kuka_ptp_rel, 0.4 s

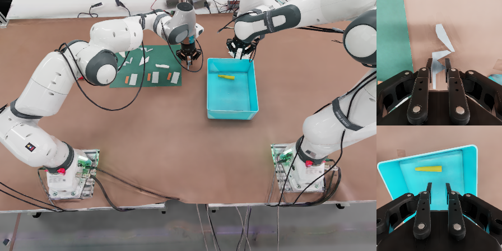R joints 9 5 20 -129 -3 134 46, 463 -272 182, -1 0 -100, -24 -97 0, 25. L joints -38 64 -12 -56 10 121 -47, 562 -37 39, 1 -5 -100, -2 -100 5, 20. Camera -305 -22 1028, 43 0 -90, -3 -100 -2

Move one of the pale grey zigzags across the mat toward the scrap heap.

L: PTP_REL {A1 -0.04, A2 1.07, A3 0.00, A4 0.79, A5 -0.05, A6 0.16, A7 -0.10}
L: GRIP(0.3)
